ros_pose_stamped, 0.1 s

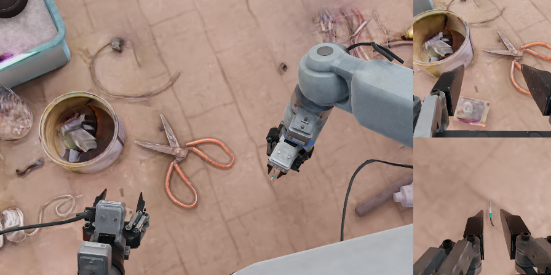R 259 -121 28, -36 30 -88, 63 77 0, 19. L 262 172 202, 69 -22 -69, -32 -95 -2, 60. Camera 116 57 1209, 21 -5 -98, -23 -97 0
right_pose: {position: {x: 0.2586, y: -0.1214, z: 0.0284}, orientation: {x: -0.327, y: -0.914, z: -0.082, w: 0.228}}
right_gripper: {position: 0.0190}
left_pose: {position: {x: 0.2620, y: 0.1721, z: 0.2018}, orientation: {x: 0.907, y: -0.156, z: 0.387, w: 0.054}}
left_gripper: {position: 0.0605}

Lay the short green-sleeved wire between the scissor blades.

right_pose: {position: {x: 0.2587, y: -0.1225, z: 0.0156}, orientation: {x: -0.328, y: -0.913, z: -0.082, w: 0.227}}
right_gripper: {position: 0.0198}
left_pose: {position: {x: 0.2620, y: 0.1721, z: 0.2018}, orientation: {x: 0.907, y: -0.155, z: 0.387, w: 0.053}}
left_gripper: {position: 0.0612}
